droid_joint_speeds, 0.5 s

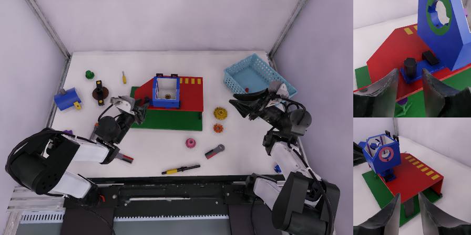R joints -18 64 22 62 -69 19, 291 -233 253, 61 78 13, 79 -61 -1, 25. L joints -30 91 17 76 -1 0, 342 111 153, 87 -49 6, -49 -87 1, 30. Camera -89 -10 837, 47 -2 -88, -2 -100 1

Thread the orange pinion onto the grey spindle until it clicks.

[0.00, 0.00, 0.00, 0.00, 0.00, 0.00, 0.71, 0.10, -0.78, -0.10, -0.88, 0.09, 0.11, 0.65]
